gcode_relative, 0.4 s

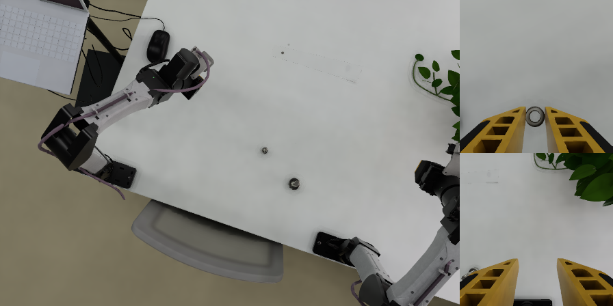R 271 -444 313, 49 0 -87, 0 -100 1, 37. L 359 209 82, 46 -23 -86, -46 -89 0, 18. Camera 72 8 1246, 8 3 -100, 32 -95 0

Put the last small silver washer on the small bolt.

T1 G91 G1 X0.0 Y0.0 Z0.0 A0.0 B0.0 C0.0 S37.1
T2 G91 G1 X-44.8 Y-82.6 Z21.7 A2.4 B4.2 C-12.5 S0.0
